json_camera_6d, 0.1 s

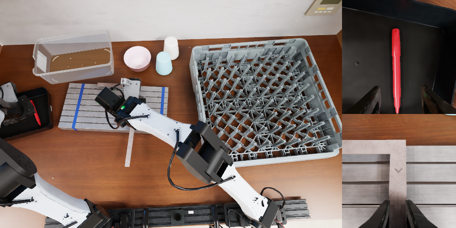R -139 -54 808, 3 -32 95, 100 6 -1, 17. L -547 -17 776, -22 -5 97, 86 -47 17, 40. Camera 795, 0 -37 -93
{"right": {"position": [-0.139, -0.054, 0.808], "rotation": [0.058, -0.945, -0.321, 0.998, 0.063, -0.006], "gripper": 0.017}, "left": {"position": [-0.547, -0.017, 0.776], "rotation": [-0.453, -0.879, -0.148, 0.864, -0.474, 0.169], "gripper": 0.040}}

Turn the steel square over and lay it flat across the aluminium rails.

{"right": {"position": [-0.139, -0.051, 0.819], "rotation": [0.057, -0.946, -0.320, 0.998, 0.063, -0.008], "gripper": 0.000}, "left": {"position": [-0.547, -0.017, 0.776], "rotation": [-0.455, -0.878, -0.147, 0.863, -0.476, 0.169], "gripper": 0.040}}
